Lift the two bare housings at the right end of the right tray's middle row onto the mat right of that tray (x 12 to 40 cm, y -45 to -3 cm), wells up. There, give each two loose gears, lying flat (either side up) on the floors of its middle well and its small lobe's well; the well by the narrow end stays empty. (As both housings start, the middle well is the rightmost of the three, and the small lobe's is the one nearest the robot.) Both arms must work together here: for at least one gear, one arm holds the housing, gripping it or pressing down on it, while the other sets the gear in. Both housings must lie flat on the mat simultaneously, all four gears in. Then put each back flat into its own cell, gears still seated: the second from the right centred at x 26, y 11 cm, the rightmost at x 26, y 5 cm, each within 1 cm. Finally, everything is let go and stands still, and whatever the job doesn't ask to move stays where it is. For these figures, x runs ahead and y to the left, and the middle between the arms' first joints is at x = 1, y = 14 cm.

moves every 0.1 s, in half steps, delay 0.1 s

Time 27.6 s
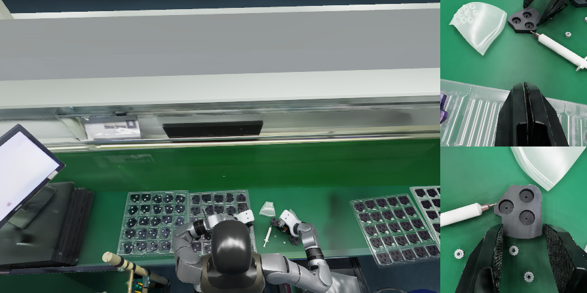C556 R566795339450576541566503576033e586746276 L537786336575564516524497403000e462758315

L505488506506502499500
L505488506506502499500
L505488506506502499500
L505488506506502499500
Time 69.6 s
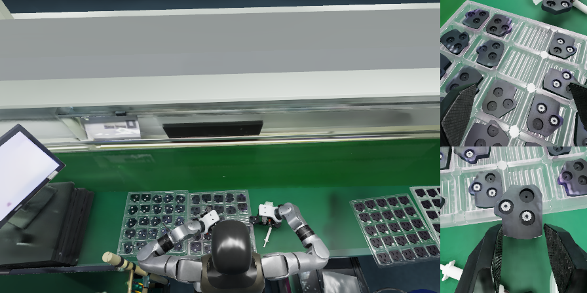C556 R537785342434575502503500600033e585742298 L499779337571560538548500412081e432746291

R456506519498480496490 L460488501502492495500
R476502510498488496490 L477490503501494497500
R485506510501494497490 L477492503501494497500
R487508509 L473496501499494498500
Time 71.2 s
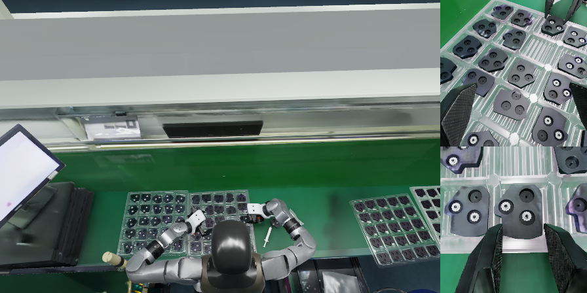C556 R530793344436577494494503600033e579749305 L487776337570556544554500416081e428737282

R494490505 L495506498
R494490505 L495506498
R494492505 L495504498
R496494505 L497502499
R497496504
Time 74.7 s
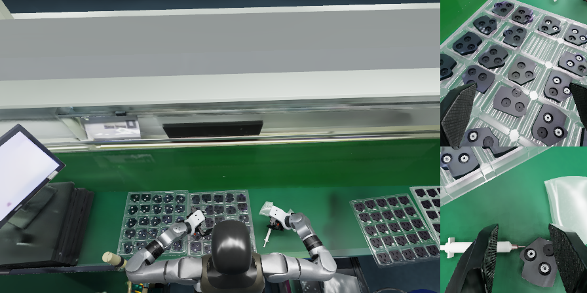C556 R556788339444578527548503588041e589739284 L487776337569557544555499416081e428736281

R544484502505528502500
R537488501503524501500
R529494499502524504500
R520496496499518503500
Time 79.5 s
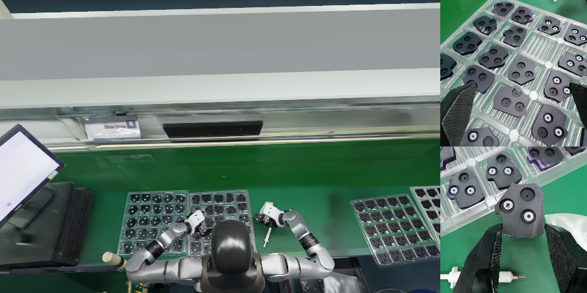C556 R543784342439575524536500593034e587741290 L487776337569557544555499416081e428736281

R431508498496468497490
R439504500496472497490
R443508499495472496490
R437508501496470497490e465526554
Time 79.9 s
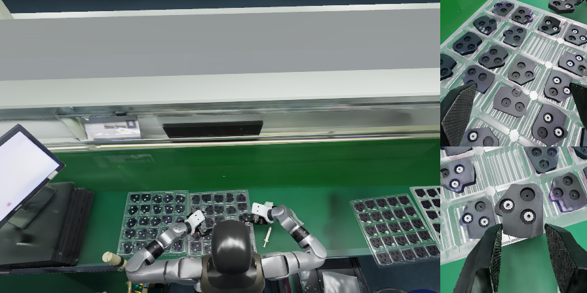C556 R532784343436576513520500598034e584744298 L487776337569557544555499416081e428736281

R443506503499474498490e466524547
R452508503498474496490
R458504506500474496490
R460502505501476497490
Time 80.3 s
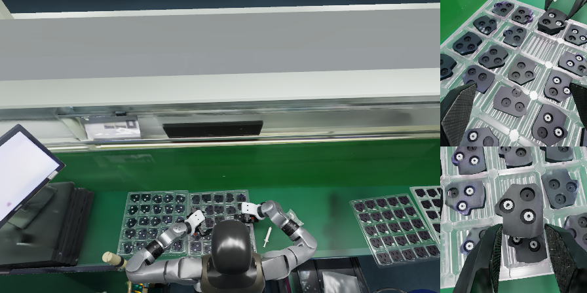C556 R520785343435576500501501600034e578748307 L487776337569557544555499416081e428736281

R471510504501484497490
R477512503502490499490
R480510506
R488510507
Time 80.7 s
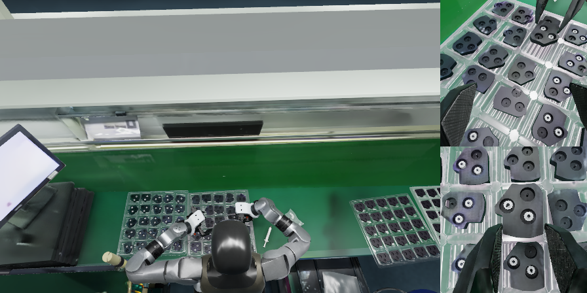C556 R516788343436577494494502600034e575749311 L487776337569557544555499416081e428736281

R492508506
R497506506
R496506505
R496508505
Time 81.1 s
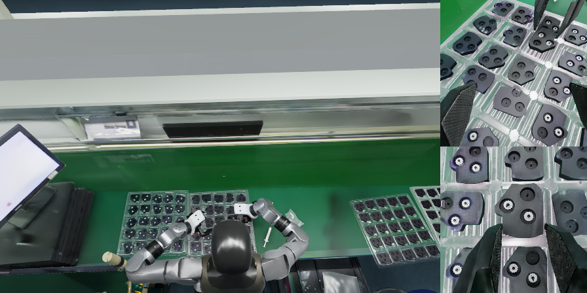C556 R516790343436577494493503600034e574750311 L487776337569557544555499416081e428736281

R496508505
R496504505
R496498505
R496494505
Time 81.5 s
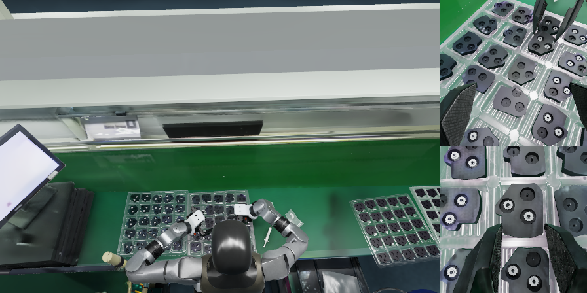C556 R516792343436577494493502600034e573751311 L487776337569557544555499416081e428736281

R495494503
R496494505
R496494505
R496494502
R496496502
R498496501500500500492
R499498503500500500492
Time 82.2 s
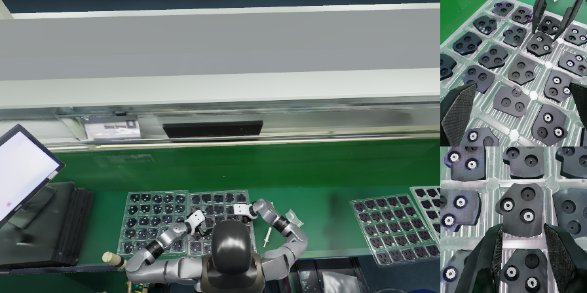C556 R515792343436577494493501600033e573751311 L487776337569557544555499416081e428736281

R500500500500500500492
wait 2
R503502501500496500490
R504506500500490500490
R504514503500492500490
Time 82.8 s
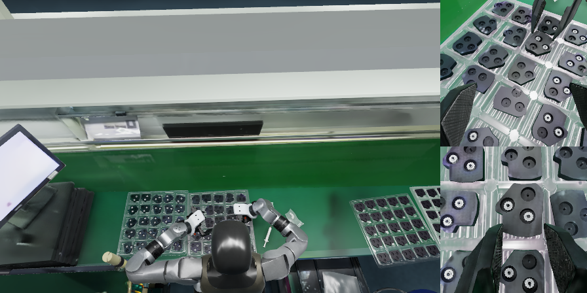C556 R515792344436576494492501600033e573751311 L487776337569557544555499416081e428736281

R503518501
R500512500
R502508499
R501506497499500498514
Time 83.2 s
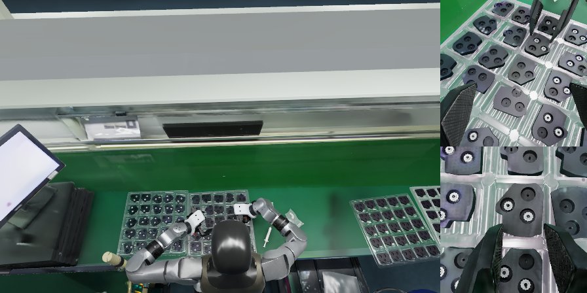C556 R515793344436576493489500599033e572751311 L487776337569557544555499416081e428736281

R501506497499500498509
R501504497499500498505
hold
hold
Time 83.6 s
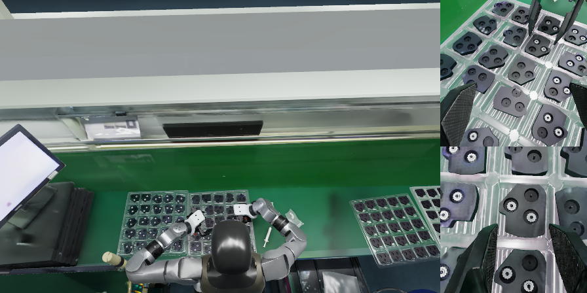C556 R515794343436576491488501599042e572751311 L487776337569557544555499416081e428736281

hold
R503486501
R503468501
R514446501
R521430500
R524434499498498505528
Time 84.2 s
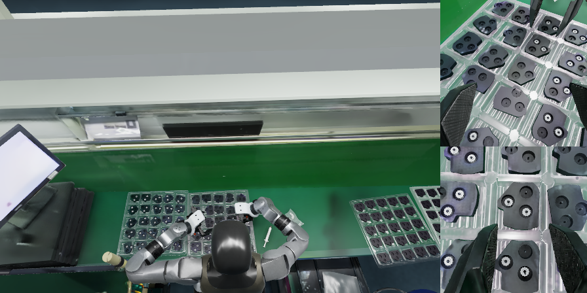C556 R518789344438578493490500599042e574749312 L487776337569557544555499416081e428736281

R520442499498498505528
R509462500498498505516
R501476502
R497488499
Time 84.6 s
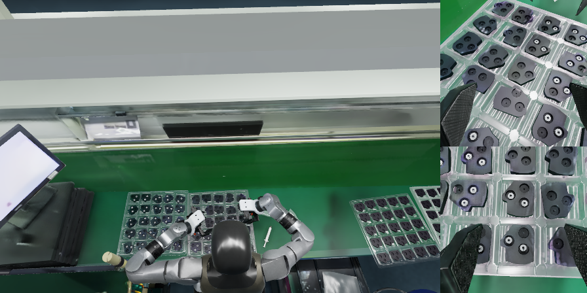C556 R521782344437577493490501599068e577745311 L487776337569557544555499416081e428736281

R498490501
R498490501
R498492501
R498494501
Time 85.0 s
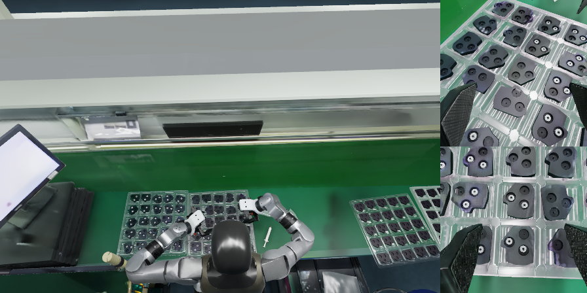C556 R521781344436577492489501599068e577745311 L487776337569557544555499416081e428736281

R500496500
hold
hold
hold
